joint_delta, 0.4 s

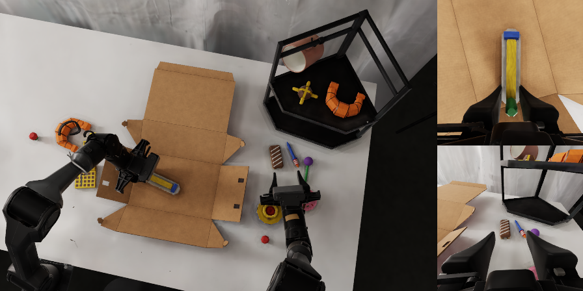R joints -12 107 -30 -35 -55 7, 411 -300 73, 90 23 -37, 28 -96 8, 63. L joints -18 116 -73 -30 52 105, 340 109 20, -8 -35 -93, -97 22 0, 34. Camera 122 -165 1272, 27 6 -96, 21 -98 0

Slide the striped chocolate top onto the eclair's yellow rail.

R500592458477436504499 L500500500500500500466
